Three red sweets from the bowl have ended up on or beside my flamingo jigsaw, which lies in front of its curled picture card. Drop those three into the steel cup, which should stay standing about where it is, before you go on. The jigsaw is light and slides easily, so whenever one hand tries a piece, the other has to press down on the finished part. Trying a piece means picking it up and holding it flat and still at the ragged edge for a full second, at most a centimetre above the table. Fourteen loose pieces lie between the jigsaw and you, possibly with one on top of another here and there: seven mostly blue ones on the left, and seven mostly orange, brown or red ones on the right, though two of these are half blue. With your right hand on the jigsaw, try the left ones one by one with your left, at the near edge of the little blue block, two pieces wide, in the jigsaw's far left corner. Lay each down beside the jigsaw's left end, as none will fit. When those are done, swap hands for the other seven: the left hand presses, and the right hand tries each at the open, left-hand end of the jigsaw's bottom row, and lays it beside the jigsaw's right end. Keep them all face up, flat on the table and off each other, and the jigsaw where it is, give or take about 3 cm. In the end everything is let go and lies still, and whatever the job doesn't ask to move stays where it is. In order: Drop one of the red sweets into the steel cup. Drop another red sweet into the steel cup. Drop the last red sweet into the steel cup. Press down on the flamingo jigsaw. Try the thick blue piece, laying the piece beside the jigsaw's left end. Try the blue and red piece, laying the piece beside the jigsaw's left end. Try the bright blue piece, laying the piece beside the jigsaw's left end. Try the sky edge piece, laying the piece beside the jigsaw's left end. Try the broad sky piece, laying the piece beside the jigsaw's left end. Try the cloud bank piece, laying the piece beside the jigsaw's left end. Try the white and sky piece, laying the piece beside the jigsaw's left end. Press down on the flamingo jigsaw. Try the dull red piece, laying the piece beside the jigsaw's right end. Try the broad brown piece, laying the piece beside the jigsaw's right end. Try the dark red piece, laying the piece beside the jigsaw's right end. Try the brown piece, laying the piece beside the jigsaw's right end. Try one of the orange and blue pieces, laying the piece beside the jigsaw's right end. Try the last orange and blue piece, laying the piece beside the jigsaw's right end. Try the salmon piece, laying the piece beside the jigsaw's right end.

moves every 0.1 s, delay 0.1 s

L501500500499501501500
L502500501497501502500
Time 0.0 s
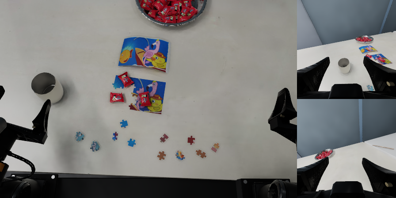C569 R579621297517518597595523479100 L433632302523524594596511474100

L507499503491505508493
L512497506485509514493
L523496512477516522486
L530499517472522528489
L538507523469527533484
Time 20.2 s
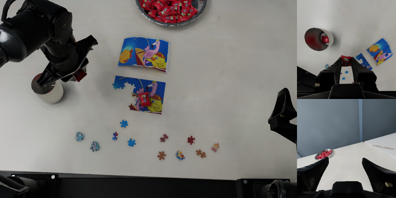C569 R579621297517518597595523479100 L447651323503600509570491571025

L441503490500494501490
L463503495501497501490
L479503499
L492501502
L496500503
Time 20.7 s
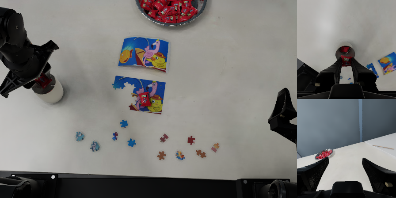C569 R579621297517518597595523479100 L432652320502600507565494576025

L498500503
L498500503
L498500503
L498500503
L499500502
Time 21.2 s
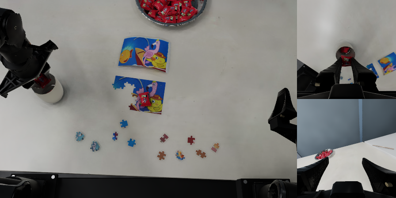C569 R579621297517518597595523479100 L431652320502600508565493575025

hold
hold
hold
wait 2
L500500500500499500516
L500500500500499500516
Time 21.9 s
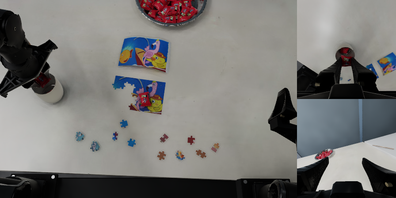C569 R579621297517518597595523479100 L431652321502600509566492575027

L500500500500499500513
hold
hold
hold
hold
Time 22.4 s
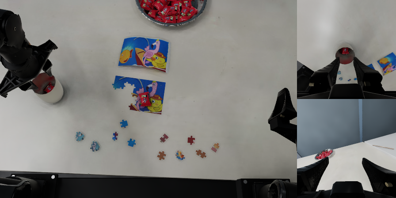C569 R579621297517518597595523479100 L431652321502600509566492575040

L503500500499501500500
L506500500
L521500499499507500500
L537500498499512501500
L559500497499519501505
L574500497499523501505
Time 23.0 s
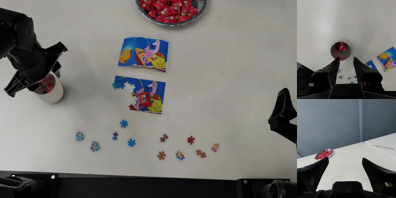C569 R579621297517518597595523479100 L442652320502600509574492567042

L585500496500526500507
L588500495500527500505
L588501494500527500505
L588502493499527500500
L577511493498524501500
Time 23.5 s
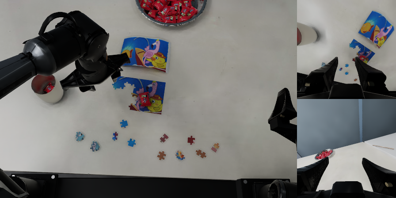C569 R579621297517518597595523479100 L479653318507599509594490533051

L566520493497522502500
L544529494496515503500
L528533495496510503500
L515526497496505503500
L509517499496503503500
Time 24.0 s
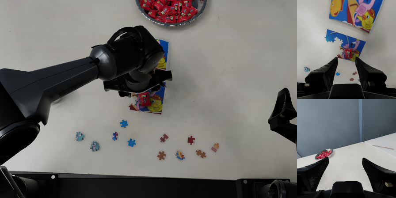C569 R579621297517518597595523479100 L495662316504600504599495515051

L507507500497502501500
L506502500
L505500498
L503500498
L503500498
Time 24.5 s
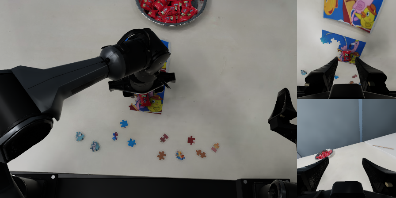C569 R579621297517518597595523479100 L497665317503600503599496513051

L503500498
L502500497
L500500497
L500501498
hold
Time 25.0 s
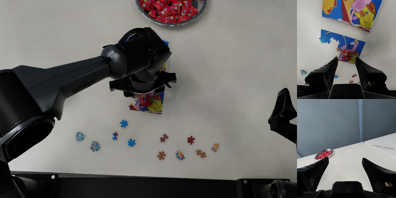C569 R579621297517518597595523479100 L497665317503600502599496513051

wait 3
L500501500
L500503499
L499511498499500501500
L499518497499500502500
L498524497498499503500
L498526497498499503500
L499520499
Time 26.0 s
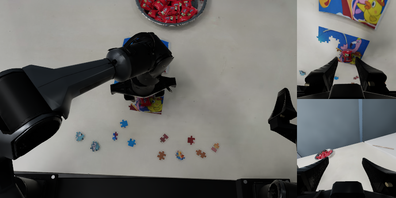C569 R579621297517518597595523479100 L497670315500600499599500512051

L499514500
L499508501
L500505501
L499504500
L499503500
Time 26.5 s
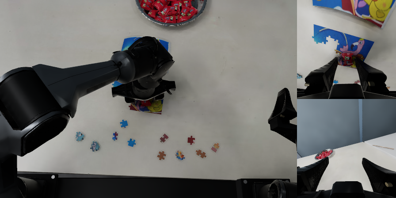C569 R579621297517518597595523479100 L497674315499600498599501512051

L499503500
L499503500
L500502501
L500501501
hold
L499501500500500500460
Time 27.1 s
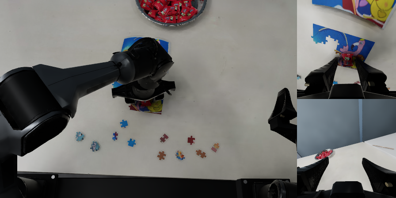C569 R579621297517518597595523479100 L497675315499600498599501513051

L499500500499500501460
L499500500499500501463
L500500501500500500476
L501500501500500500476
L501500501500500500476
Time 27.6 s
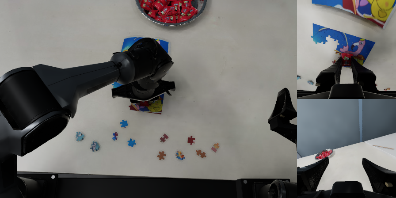C569 R579621297517518597595523479100 L497675315499600498599501513024

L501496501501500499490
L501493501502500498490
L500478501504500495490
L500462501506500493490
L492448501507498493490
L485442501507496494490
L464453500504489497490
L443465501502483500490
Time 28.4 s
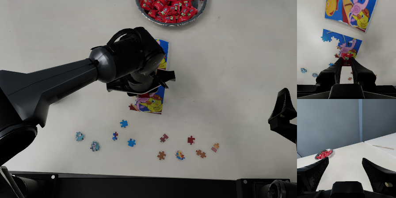C569 R579621297517518597595523479100 L496658316509599507598490515024

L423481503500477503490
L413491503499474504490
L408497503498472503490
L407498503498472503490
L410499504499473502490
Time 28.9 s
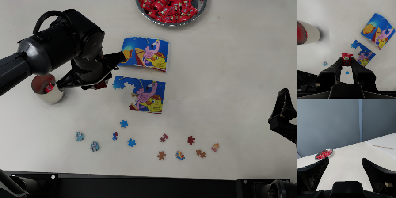C569 R579621297517518597595523479100 L465651319505599509588491547024

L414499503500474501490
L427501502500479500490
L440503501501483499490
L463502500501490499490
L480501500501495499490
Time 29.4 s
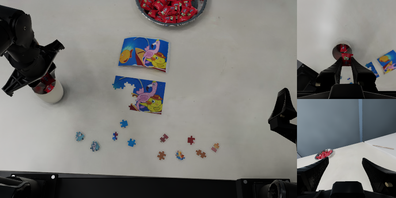C569 R579621297517518597595523479100 L432652321501600508565494576024

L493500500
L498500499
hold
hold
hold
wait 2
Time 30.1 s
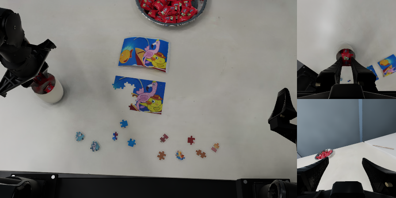C569 R579621297517518597595523479100 L430652321501600508564493576024

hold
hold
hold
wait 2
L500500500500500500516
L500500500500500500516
